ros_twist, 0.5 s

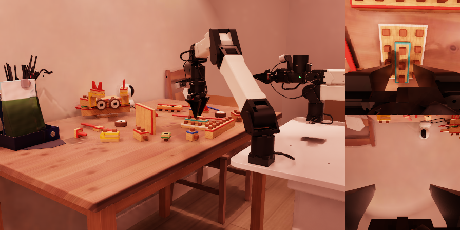R 246 -309 190, 100 -2 -5, 3 100 3, 88. L 383 -3 56, 0 -1 -100, -10 100 -1, 40. Camera -296 1139 334, 56 -80 -21, -82 -58 0

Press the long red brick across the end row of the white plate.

right_twist: {linear: {x: 0.000, y: 0.000, z: 0.000}, angular: {x: 0.00, y: 0.00, z: 0.00}}
right_gripper: {position: 0.088}
left_twist: {linear: {x: -0.046, y: 0.007, z: 0.011}, angular: {x: 0.00, y: 0.01, z: 0.68}}
left_gripper: {position: 0.053}
